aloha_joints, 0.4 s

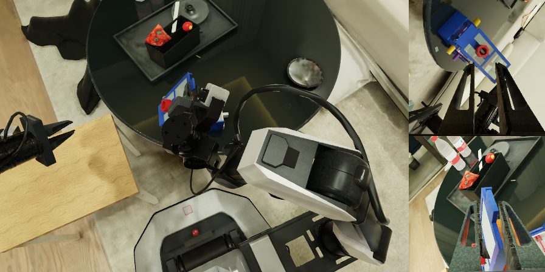R joints 42 128 -58 -52 -60 49, 449 -126 228, 93 -32 -17, -36 -76 -55, 17. L joints -6 127 -85 8 -45 -73, 475 171 207, 37 -74 -56, 60 -26 75, 21. Camera 157 -33 742, 31 -13 -94, -39 -92 0
[-0.102, 2.220, -1.479, 0.142, -0.792, -1.274, 0.21, 0.730, 2.226, -1.004, -0.914, -1.041, 0.860, 0.17]

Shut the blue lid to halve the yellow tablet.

[-0.102, 2.220, -1.479, 0.142, -0.792, -1.274, 0.20, 0.653, 2.214, -0.844, -0.891, -1.000, 1.319, 0.17]
